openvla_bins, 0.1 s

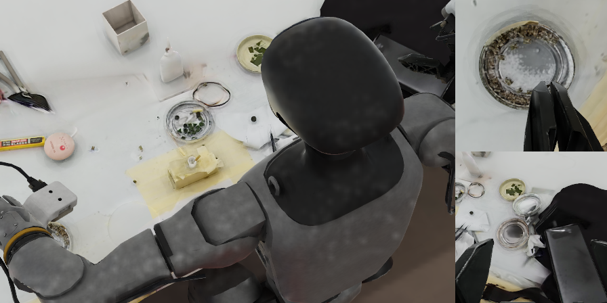R 294 -162 1060, -62 -20 76, 67 -63 38, 82. L -283 154 1083, 10 38 92, 77 56 -31, 3. Camera 1068, 0 -45 -89

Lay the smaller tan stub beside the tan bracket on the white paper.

128 128 128 128 128 128 255 128 128 128 128 128 128 0
